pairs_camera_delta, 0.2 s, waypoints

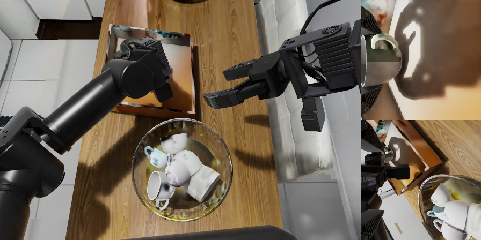R 73 -71 566, -70 9 71, -52 61 -59, 93. L -157 -230 817, -40 -36 84, -86 47 -21, 77. Camera 714, 1 -38 -93

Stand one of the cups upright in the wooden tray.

R: position x=+0 y=+0 z=+0 grip=+1 | L: position x=-2 y=-1 z=-1 rotation rx=+0.0 ry=-0.4 rz=+0.7 grip=+17
